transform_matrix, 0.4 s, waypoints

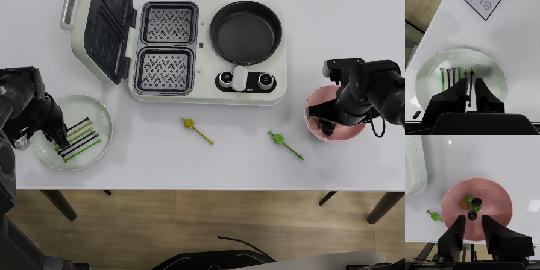R 318 -248 52, 7 2 -100, 4 -100 -1, 31. L 317 350 24, -4 8 -100, 84 55 1, 12. Camera 2 -4 857, 34 4 -94, 0 -100 -4
right matrix: 0.997 0.039 0.073 0.318 0.038 -0.999 0.016 -0.248 0.074 -0.013 -0.997 0.052; gripper: 0.031
left matrix: -0.547 0.836 -0.045 0.317 0.832 0.549 0.078 0.350 0.090 0.006 -0.996 0.024; gripper: 0.012

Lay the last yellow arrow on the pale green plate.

right matrix: 0.997 0.036 0.067 0.317 0.035 -0.999 0.024 -0.246 0.067 -0.021 -0.997 0.062; gripper: 0.032
left matrix: -0.527 0.849 -0.042 0.316 0.845 0.528 0.078 0.347 0.089 0.006 -0.996 0.036; gripper: 0.010
